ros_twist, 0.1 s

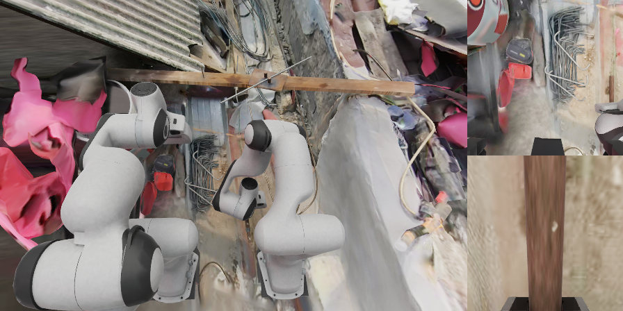R 263 -94 -87, -6 2 -100, 8 -100 -2, 20. L 334 214 418, 0 1 -100, 0 -100 -1, 78. Camera -192 -11 1216, 51 -2 -86, -3 -100 1

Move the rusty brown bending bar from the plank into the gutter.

right_twist: {linear: {x: -0.001, y: 0.003, z: -0.011}, angular: {x: 0.00, y: 0.00, z: 0.00}}
right_gripper: {position: 0.000}
left_twist: {linear: {x: 0.000, y: 0.000, z: 0.000}, angular: {x: 0.00, y: 0.00, z: 0.00}}
left_gripper: {position: 0.078}
